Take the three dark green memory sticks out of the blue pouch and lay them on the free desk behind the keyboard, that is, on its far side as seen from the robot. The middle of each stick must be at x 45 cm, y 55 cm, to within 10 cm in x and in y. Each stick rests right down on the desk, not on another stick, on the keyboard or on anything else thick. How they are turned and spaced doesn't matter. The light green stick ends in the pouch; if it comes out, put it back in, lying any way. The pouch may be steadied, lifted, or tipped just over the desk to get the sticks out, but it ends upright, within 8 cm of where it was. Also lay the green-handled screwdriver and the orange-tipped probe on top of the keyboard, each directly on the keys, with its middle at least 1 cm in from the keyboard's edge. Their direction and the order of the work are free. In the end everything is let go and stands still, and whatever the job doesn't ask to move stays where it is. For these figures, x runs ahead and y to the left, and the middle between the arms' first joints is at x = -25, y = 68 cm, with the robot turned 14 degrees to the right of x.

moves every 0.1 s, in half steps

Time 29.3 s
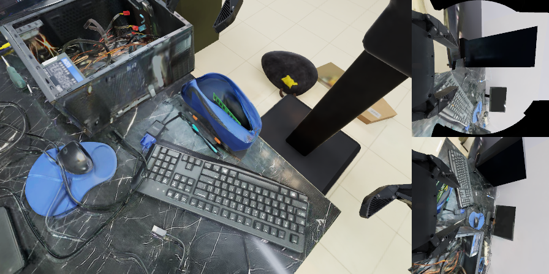C564 R490572346456557431416500554108e548569443 L581607244419528448445498584108e703581326

R503504500507494500495
R506510499517486500495
R511516498527478499486e455416530
R514518498533474501488e446396528
R513524502538472502481
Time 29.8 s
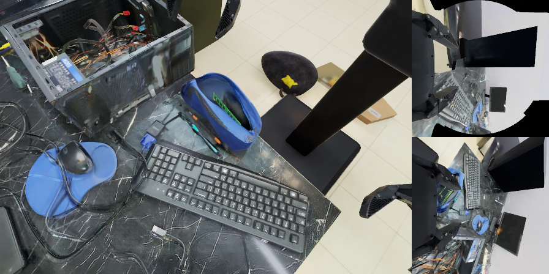C564 R492574345465568436409492542097e540557447 L581607244419528448445498584108e703581326

R513524502537470499487
R514522500537470499482e444392490
R513518499538472502487e448388483
R514524500539470500481
R513524502539470500487
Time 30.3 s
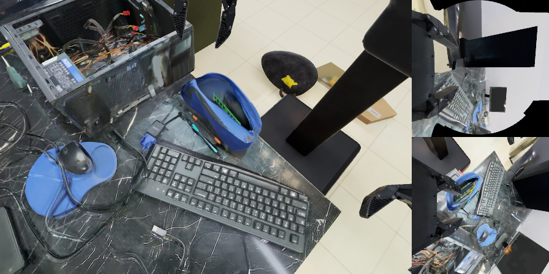C564 R496580345481588456402483509070e525529442 L581607244419528448445498584108e703581326

R513522502539470500481
R514524500539470500487
R514524500536470501481
R516524501537470499487
R518524503539470500482
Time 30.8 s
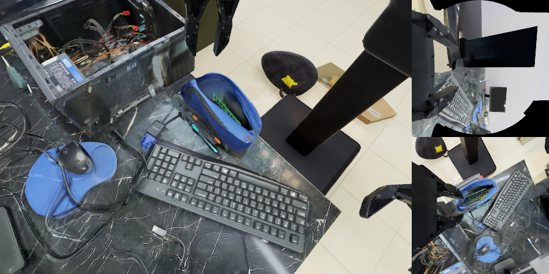C564 R500585345489598483404486477045e517507427 L581607244419528448445498584108e703581326

R515524503538470502487
R514524500539470500481
R514524500539472500487e499416400
R513522502536472501482e508420398
R508518506536472501488
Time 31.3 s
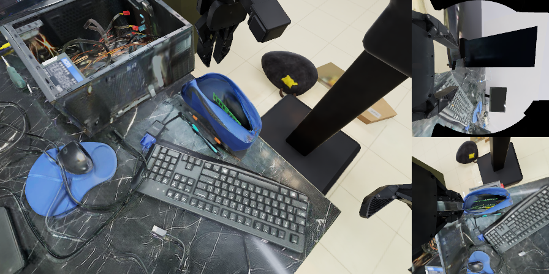C564 R504590345490599512413497450021e515489405 L581607244419528448445498584108e703581326

R505512503528478502487
R506512502522486500493
R503508502510494500500
R500504500
hold
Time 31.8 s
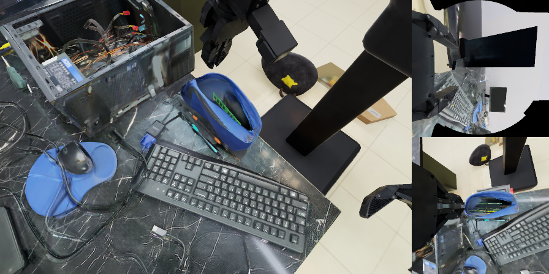C564 R504592345488597523418503443012e516486394 L581607244419528448445498584108e703581326

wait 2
R503526500498500503500
R504550501497500505500
R512566504497500505500
R512570501495502507500
R509572504497502505500e485532470
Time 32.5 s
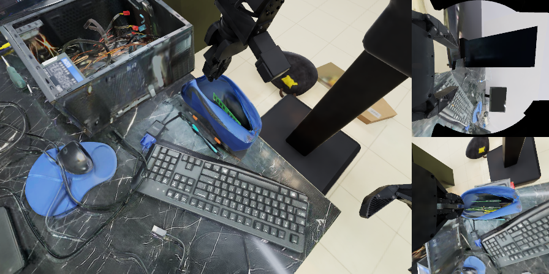C564 R505605345482597518418495444012e511493391 L581607244419528448445498584108e703581326

R504572505497502505500e489524470
R479560517
R466554528
R460548533
R462544534
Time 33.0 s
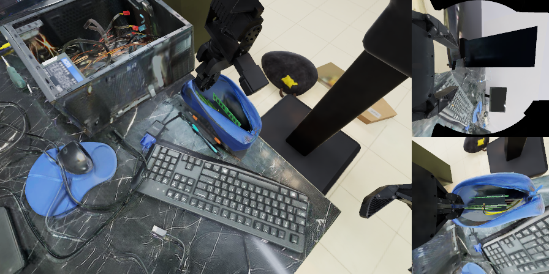C564 R499618348479596517418492444012e509499390 L581607244419528448445498584108e703581326

R474538526
R486532517
R493532510
R491532509
R495520507500500500489
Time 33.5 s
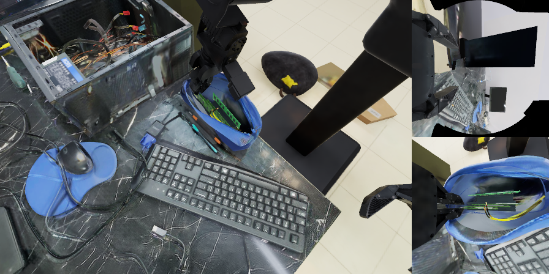C564 R495626352480596517417493444009e507503391 L581607244419528448445498584108e703581326

R498506503500500500489
R500500500500500500494
hold
hold
hold
R504472498
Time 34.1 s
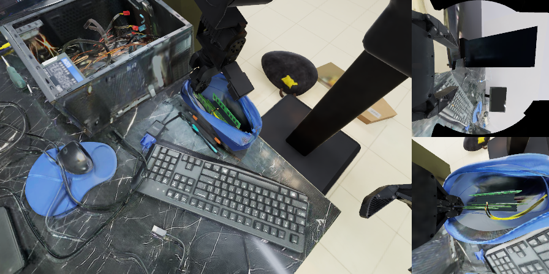C564 R495626353480596518417493444003e508503391 L581607244419528448445498584108e703581326

R507446493
R520432489
R528430488
R530418489
R526406491
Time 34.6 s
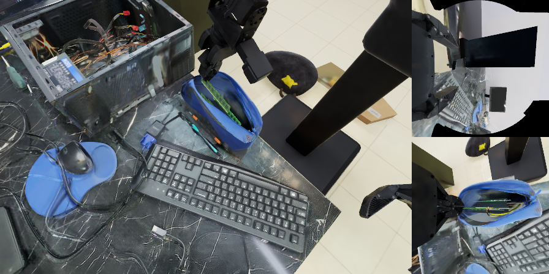C564 R501612352481596519417494444003e511495394 L581607244419528448445498584108e703581326

R511414491
R500430490e533446518
R495462494e523464509
R494484498
hold
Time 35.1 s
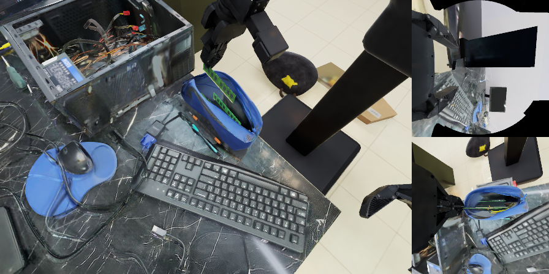C564 R502598351480596517417493444003e516486397 L581607244419528448445498584108e703581326

hold
hold
R492498473495496504499
R483498444490490508499
R472500407484484513499
R464504387480480515499
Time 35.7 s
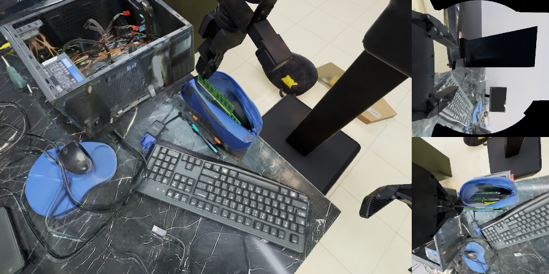C564 R499598341474596510422485440003e516486394 L581607244419528448445498584108e703581326

R462508376479480517499
R464514377479482517499
R465520376480480515499
R465526378481480513499
R464534380483482515499
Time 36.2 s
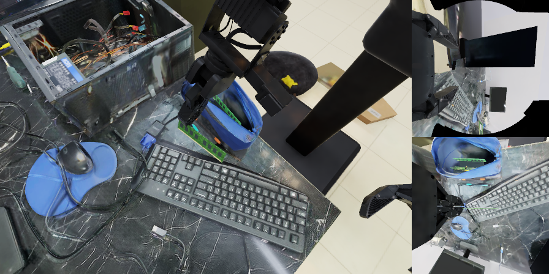C564 R488601305459589483440459432003e513492378 L581607244419528448445498584108e703581326

R465538383484484513499
R466544384484484513499
R466546384484484513499
R468550385485484511499
R465550386485486511499
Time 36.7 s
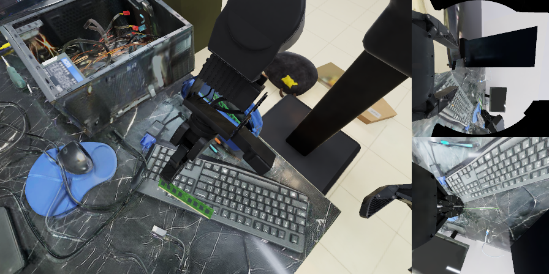C564 R478611275453580463456442431003e513505361 L581607244419528448445498584108e703581326

R464550387484486513499
R467552387484484513499
R467554387485486511499
R465556390485486511499
R468562402489490509499e533612450
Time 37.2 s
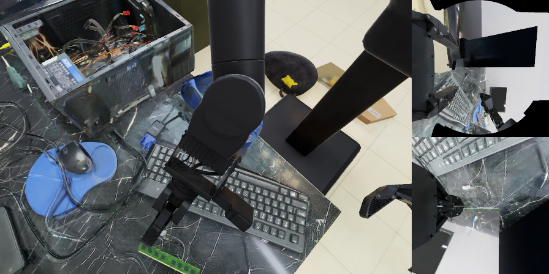C564 R470621245451567445474428436003e518525346 L581607244419528448445498584108e703581326

R471570419493494507499e545620453
R482572439
R486570454
R490552476
R496540495
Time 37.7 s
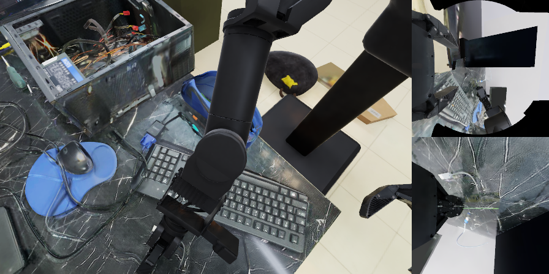C564 R466635232451565442477426437003e530549336 L581607244419528448445498584108e703581326

R498522503498502499514
R500510503497502498510
R499502502498500499507
R496500502
R496500502
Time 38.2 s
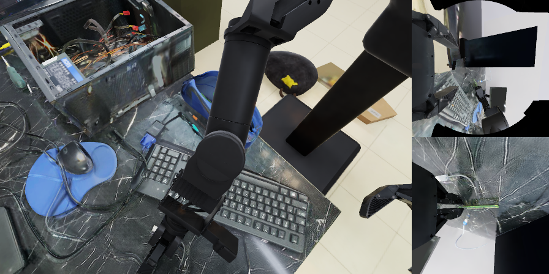C564 R466637232451565442476426438011e532552337 L581607244419528448445498584108e703581326

R496500502
hold
hold
hold
hold
hold
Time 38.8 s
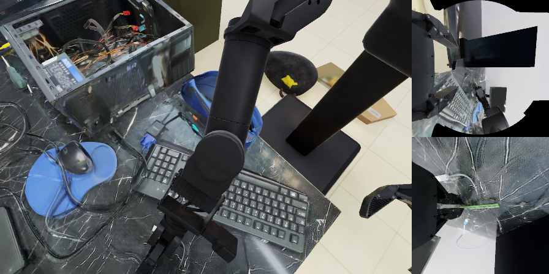C564 R466637232451565442476426438011e531552337 L581607244419528448445498584108e703581326

hold
hold
hold
R505490506
R511480515
R519458518
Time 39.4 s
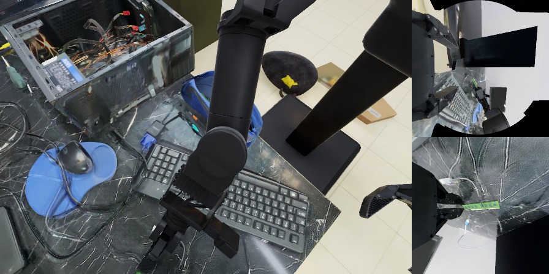C564 R467635235450565442476426437011e527547340 L581607244419528448445498584108e703581326

R523444519
R530430541504502498500
R538422565509506494500e440416561
R540426586512510489500e448418568
R540438596514514483500
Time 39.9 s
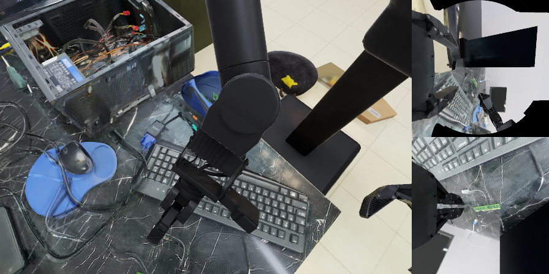C564 R474621252451572451467433434011e514528352 L581607244419528448445498584108e703581326

R540444603517514485500
R536442603516514487500
R539444605517514485500
R536444606517514485500
R537444604517514485500
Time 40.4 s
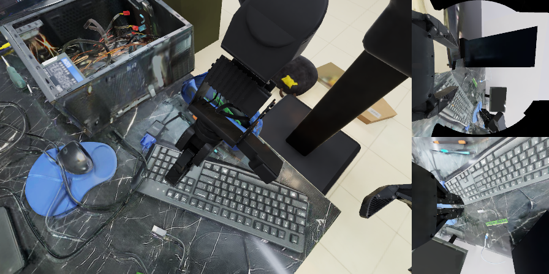C564 R484610280457586472448451430011e509512366 L581607244419528448445498584108e703581326

R536446606517514485500
R536450606517514485500
R535456607519516487500
R537464611520518485500e511446544
R540468611520518485500e514448544
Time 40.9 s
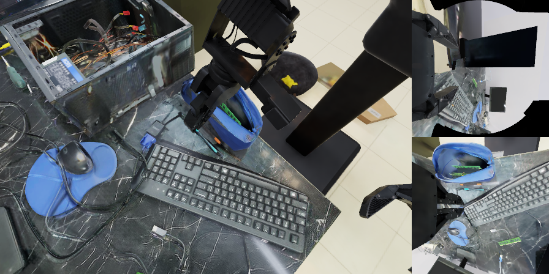C564 R494600309468595495432473432011e509500379 L581607244419528448445498584108e703581326

R535472614520518485500
R536480616521518483500
R538490614523518482500
R537494611521518483500e515468535
R528498585518514488500e516468523
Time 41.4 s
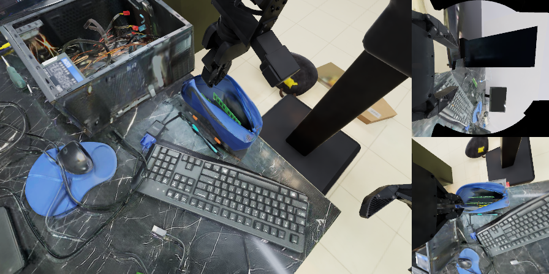C564 R504598338484597518419497441011e512493389 L581607244419528448445498584108e703581326

R515496562512510494500
R510500531507504497500
R505500513
hold
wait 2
R502522504499500502500
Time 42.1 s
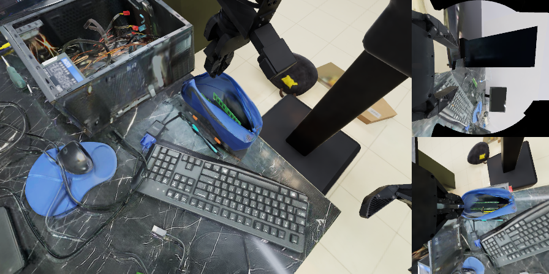C564 R506598343486597521417500444011e512492390 L581607244419528448445498584108e703581326

R502546504497500505500
R508564510497500505500
R510568510497500505500e490524479
R501568513e495514479
R483564515
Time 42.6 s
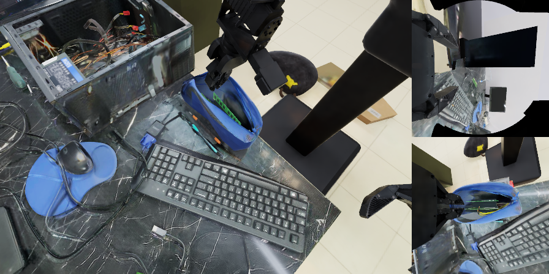C564 R505613344481597518418495444011e509498387 L581607244419528448445498584108e703581326

R476560517
R479556517
R484544516
R492536514
R496532509e497508493
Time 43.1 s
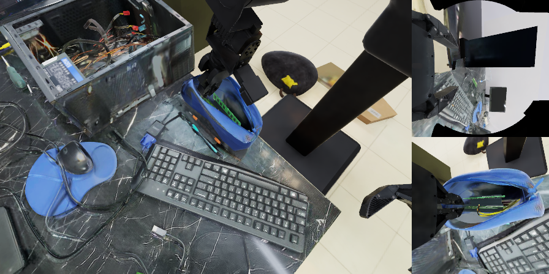C564 R501624347482597518417495444011e507504386 L581607244419528448445498584108e703581326

R494530508e499508492
R495518507500500500489
R499508504499500502489
R500502503500500500494
hold
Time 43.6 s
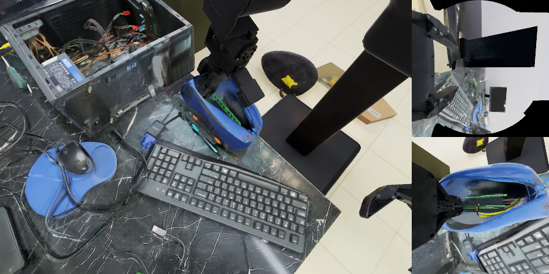C564 R500626348481597518418494444002e507504386 L581607244419528448445498584108e703581326

hold
hold
R502478501
R503456502
R508428503
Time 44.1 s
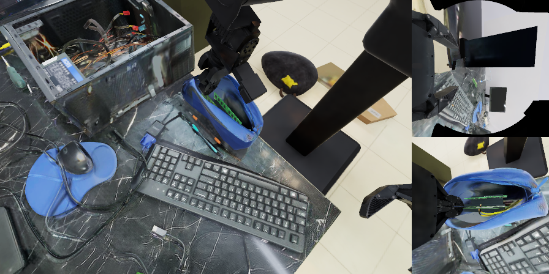C564 R502621349482597519417496444002e508501388 L581607244419528448445498584108e703581326

R512414504
R510404500
R506402495
R500418493e534438524
R496438492e531448515
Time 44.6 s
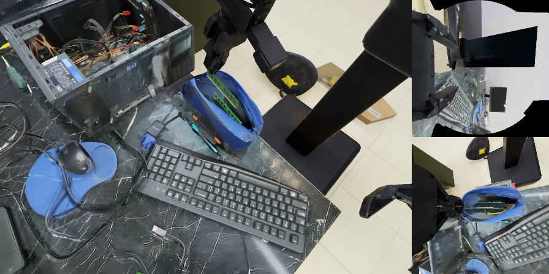C564 R505602350483597519417496444003e514489395 L581607244419528448445498584108e703581326

R492466497
R494486498
hold
hold
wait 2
R492498473494496505499
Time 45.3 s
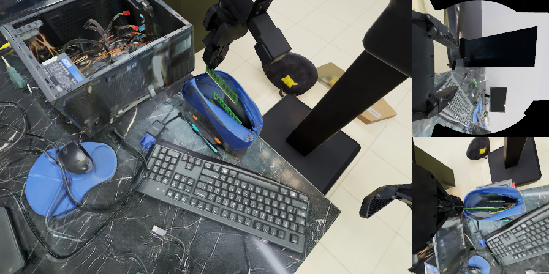C564 R504598350482597519417495444003e516486396 L581607244419528448445498584108e703581326

R486498446490492508499
R480500413485486511499
R472502393481482516499
R472508383479480517499
R472514383480480515499
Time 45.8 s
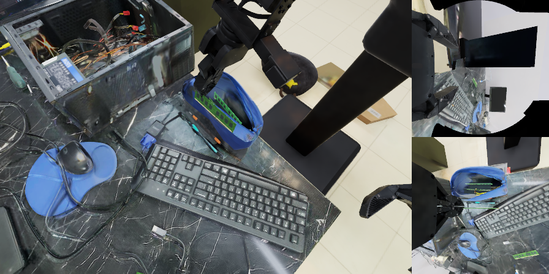C564 R497598325468595499428475435003e515487385 L581607244419528448445498584108e703581326

R472520386480480515499
R472526386480480515499
R476534388483482515499
R476536388483482515499
R476542388483482515499
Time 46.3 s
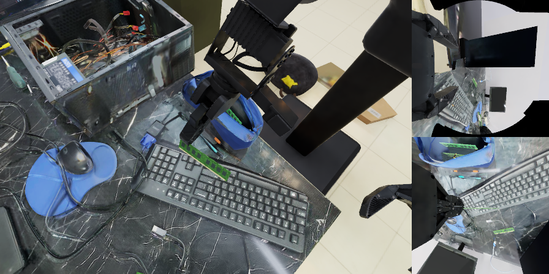C564 R489604295456587476446453431003e513496371 L581607244419528448445498584108e703581326

R475548392481484513499
R477552394482484512499
R476554395484484513499
R473554396484484513499
R473558398484484513499
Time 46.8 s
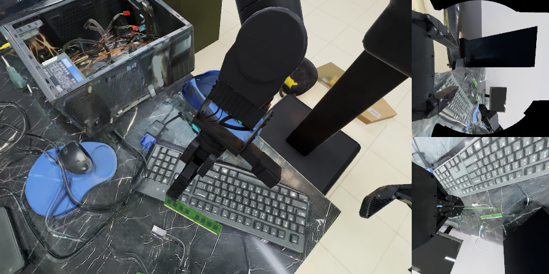C564 R482615267451574454464435433003e513511357 L581607244419528448445498584108e703581326

R472560400484486513499
R477562401486486512499
R479566415491490509499
R481568429494494505499e527596461
R485566448e527590472
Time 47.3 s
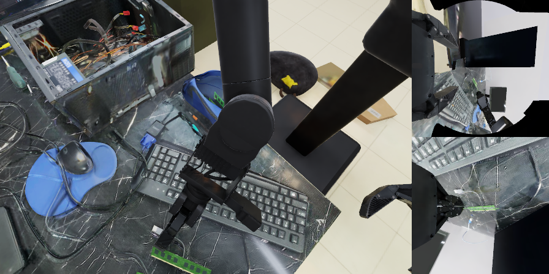C564 R476628244450565442476426437003e519530345 L581607244419528448445498584108e703581326

R492564463
R499546477
R501532491
R500516497499500502514
R500508500499500502510e498516506
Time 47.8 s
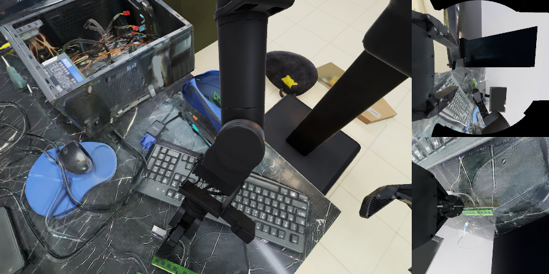C564 R475637240450564442477426437007e523541341 L581607244419528448445498584108e703581326

R500502500500500500508e497510508
R500504503
hold
hold
hold
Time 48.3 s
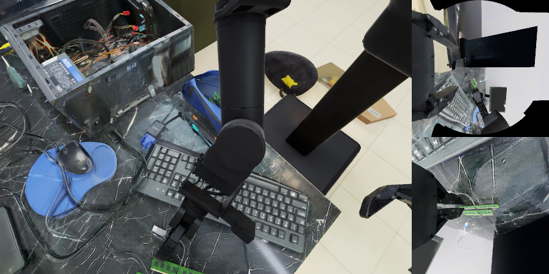C564 R475637240450565442476426437011e523542342 L581607244419528448445498584108e703581326

hold
hold
hold
hold
hold
R504490508
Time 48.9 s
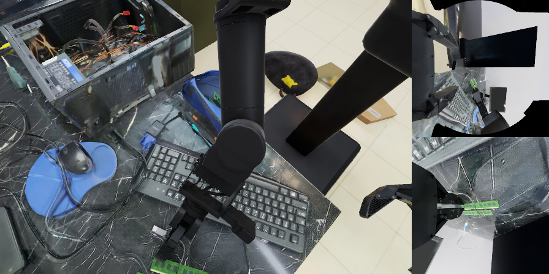C564 R476637240450565442476426437011e522541343 L581607244419528448445498584108e703581326

R511480515
R518460520
R521444522
R525428544503504495500e462438544
R531418568509508491500e459426555
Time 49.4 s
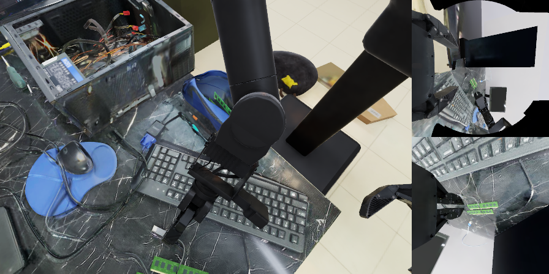C564 R481627250450568446473429436011e516530349 L581607244419528448445498584108e703581326

R531424588514514488500
R531432599519516484500
R529436605520516482500
R524434605519518484500
R527436604520518485500
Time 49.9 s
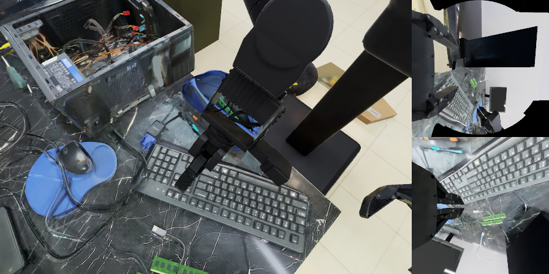C564 R489613278455583468452447430011e510512363 L581607244419528448445498584108e703581326

R527438604520518485500
R528444607520518485500
R527448609520518485500
R530458611521518483500
R530462611521520483500
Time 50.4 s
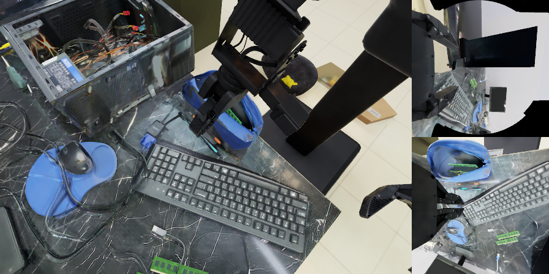C564 R497602307466594493433471432011e510500375 L581607244419528448445498584108e703581326

R532472615521520483500e512450545
R531478617521520483500e515450545
R526484616521520483500
R529490613521520483500
R524496588516516487500
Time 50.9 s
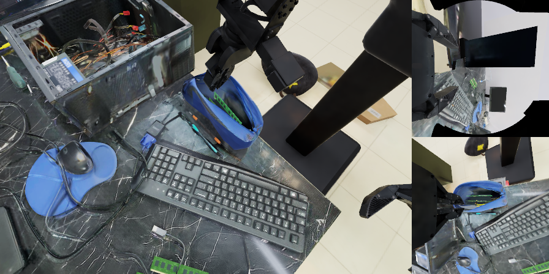C564 R506599336482597517419495441011e512492385 L581607244419528448445498584108e703581326

R517500563513510492500e513474516
R509500533507504497500e512476504
R496496512
hold
hold
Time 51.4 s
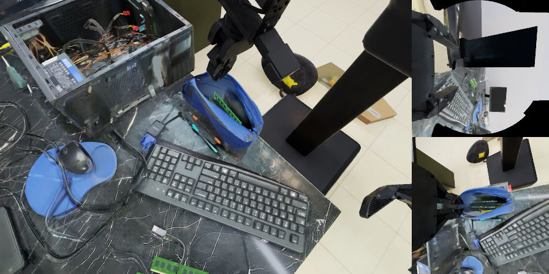C564 R507599342485597521417500444011e513490386 L581607244419528448445498584108e703581326

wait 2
R509520494
R516540487
R523556484500502500500
R524562483e496520446
R513564492e498518457
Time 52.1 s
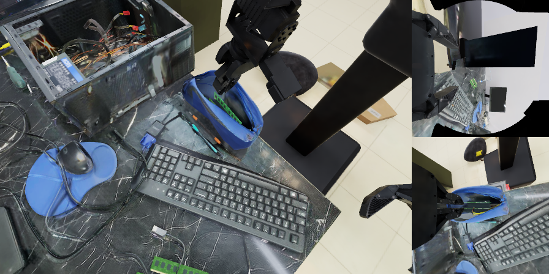C564 R511610338485597520417498444011e512494379 L581607244419528448445498584108e703581326

R494564505
R484560516
R485556519
R488544514
R494536513
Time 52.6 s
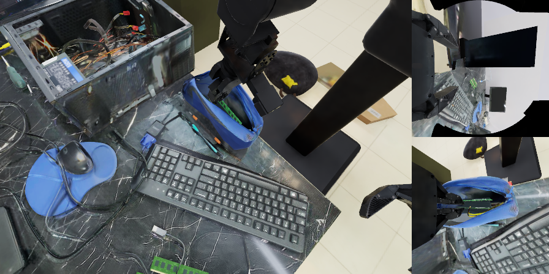C564 R508622341484597521417499444011e509501376 L581607244419528448445498584108e703581326

R494530508
R496530509
R497520505499502502489
R500508503499502502489
R500502500498500499494
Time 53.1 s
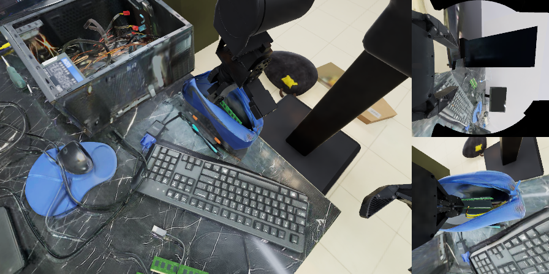C564 R507627342484597520417498444003e508504376 L581607244419528448445498584108e703581326

hold
hold
hold
R500476500
R502450501
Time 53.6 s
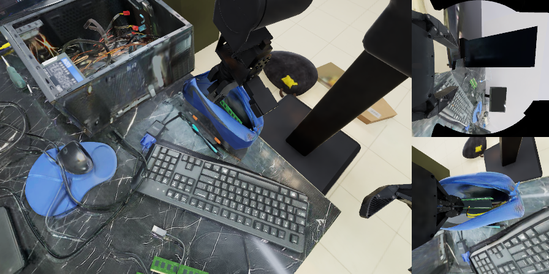C564 R508624342485597520417499444003e509502378 L581607244419528448445498584108e703581326

R498430510
R493426517e517444541
R491412520e525436549
R489402519
R490416508
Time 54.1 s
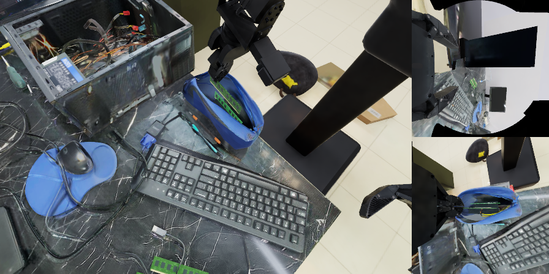C564 R508604347485597521417499444003e514489388 L581607244419528448445498584108e703581326

R493436500
R496466499
R496486499
hold
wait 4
R494498474497496505499
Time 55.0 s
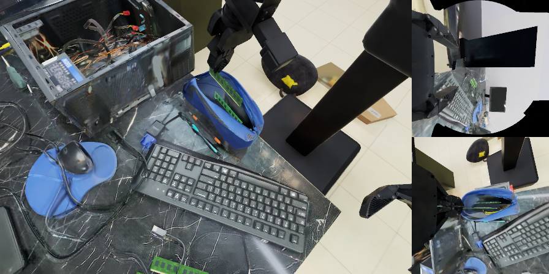C564 R507598346484597519417497444003e516485391 L581607244419528448445498584108e703581326

R489498446491492509499
R482500410484486513499
R480504389480482515499
R481510380476478517499
R481516380476478517499
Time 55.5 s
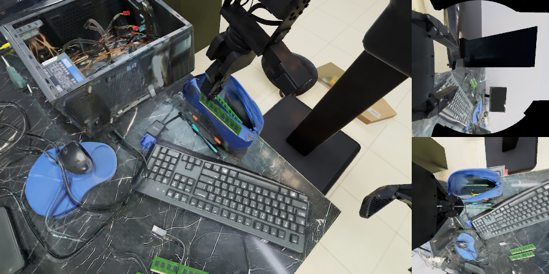C564 R501599322469595500428476435003e516487381 L581607244419528448445498584108e703581326

R482526383479478517499
R481530380479478517499
R485540385479480517499
R484546386477480518499
R486554390479478517499
